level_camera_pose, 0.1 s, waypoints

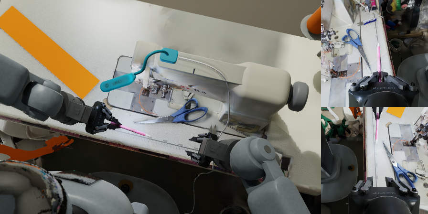R 83 1152 176, -42 87 24, 30 -12 95, 31. L -123 1169 239, 56 83 -5, -33 17 -93, 8. Camera 1267, 0 97 25, 100 0 0
R521788294458587524530488595031 L469792310556583495467517407008

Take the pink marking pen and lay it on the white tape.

R539790291464591520531491595031 L454794314557582491467513407000
